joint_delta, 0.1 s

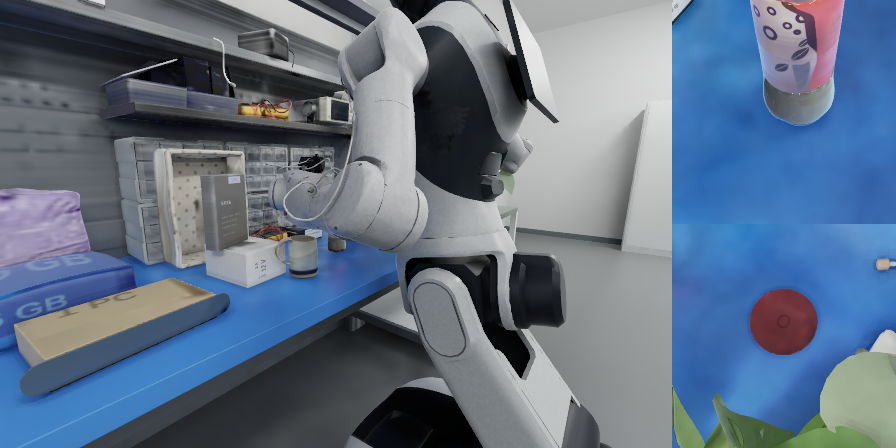R joints -107 -27 140 -125 3 -21 71, 375 -328 340, 61 52 -60, 64 -77 -1, 120. L joints 106 -62 -81 -123 67 -40 -13, 318 61 183, 47 -86 -19, -88 -48 0, 120. Camera -326 724 298, 66 -73 -19, -74 -67 0

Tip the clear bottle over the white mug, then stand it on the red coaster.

L471516536512499527509500
